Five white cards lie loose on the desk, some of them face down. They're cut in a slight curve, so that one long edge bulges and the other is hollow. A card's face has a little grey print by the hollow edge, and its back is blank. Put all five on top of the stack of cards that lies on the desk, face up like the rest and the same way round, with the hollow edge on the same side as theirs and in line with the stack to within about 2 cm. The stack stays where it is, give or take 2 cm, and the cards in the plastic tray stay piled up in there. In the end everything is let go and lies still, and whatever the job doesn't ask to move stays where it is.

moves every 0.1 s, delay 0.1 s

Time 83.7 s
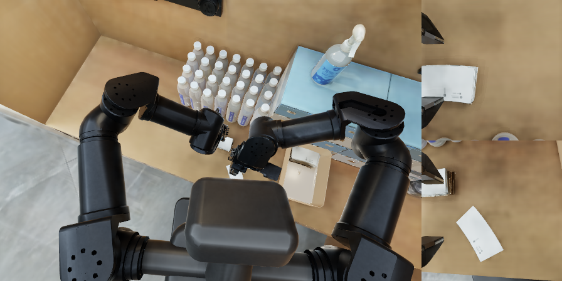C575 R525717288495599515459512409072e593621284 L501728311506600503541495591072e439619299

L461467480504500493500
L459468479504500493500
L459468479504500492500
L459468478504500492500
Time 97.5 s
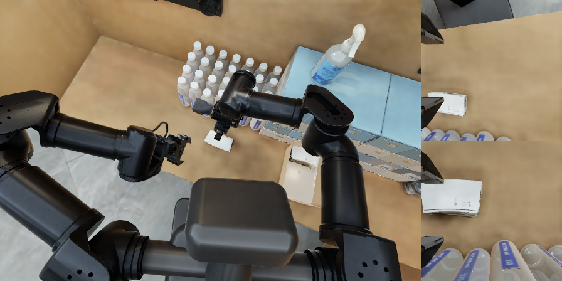C575 R510721322494600503540500591073e569632289 L473705296523596512538479590072e396604277

done
